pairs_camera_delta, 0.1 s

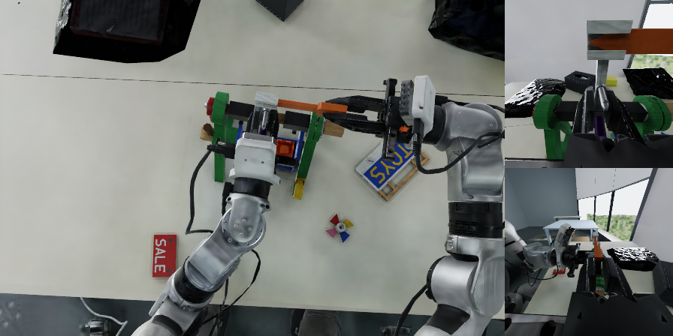R 100 -71 593, -99 -16 4, 16 -97 20, 9. L 22 -88 651, 18 -96 19, 98 18 -5, 10. Camera 834, 0 -24 -97

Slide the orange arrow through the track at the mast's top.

R: position x=+0 y=+0 z=+0 rotation rx=-0.1 ry=+0.0 rz=+0.0 grip=-9 | L: position x=+0 y=+0 z=+0 rotation rx=+0.0 ry=+0.0 rz=+0.0 grip=-10
